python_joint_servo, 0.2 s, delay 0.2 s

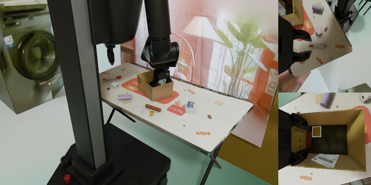R joints -8 -9 49 -89 61 69 67, 287 -96 25, 2 -1 -100, 93 -37 2, 80. L joints -40 69 -69 -109 -83 -62 -34, 265 319 128, 0 0 -100, 47 88 0, 41. Camera -644 -723 672, 66 57 -50, 65 -76 0
right.servo_j([-0.133, -0.162, 0.861, -1.547, 1.061, 1.204, 1.173])
right.gripper.move(0.080)
left.servo_j([-0.697, 1.201, -1.209, -1.903, -1.446, -1.078, -0.585])
left.gripper.move(0.041)

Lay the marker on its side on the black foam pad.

right.servo_j([-0.148, -0.183, 0.889, -1.592, 1.098, 1.244, 1.238])
right.gripper.move(0.078)
left.gripper.move(0.040)
